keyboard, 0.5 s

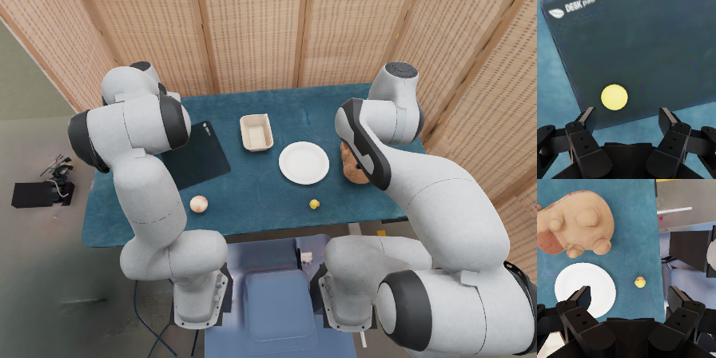R 282 779 517, -2 100 0, -4 0 -100, 85. L -394 972 740, -1 100 -1, 15 -1 -99, 70. Camera 1086, 1 88 48, 100 -1 0

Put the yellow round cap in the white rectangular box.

L> a6 f15 w9 q1
